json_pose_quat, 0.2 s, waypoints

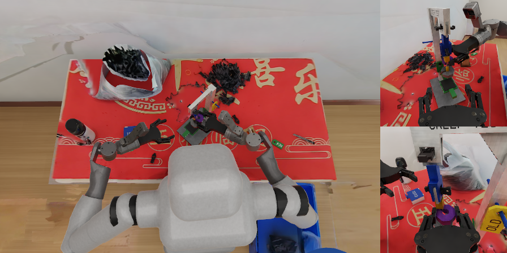R 369 -12 205, 54 82 -19, 84 -55 2, 40. L 320 122 224, 39 -89 -24, -91 -41 1, 72. Camera 0 44 1200, 32 -1 -95, -5 -100 0
{"right": {"position": [0.369, -0.012, 0.205], "rotation": [0.296, -0.676, -0.372, -0.562], "gripper": 0.040}, "left": {"position": [0.320, 0.122, 0.224], "rotation": [0.338, 0.661, -0.427, 0.516], "gripper": 0.072}}

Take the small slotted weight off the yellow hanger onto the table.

{"right": {"position": [0.360, -0.040, 0.191], "rotation": [0.289, -0.684, -0.364, -0.563], "gripper": 0.000}, "left": {"rotation": [0.337, 0.661, -0.427, 0.517]}}
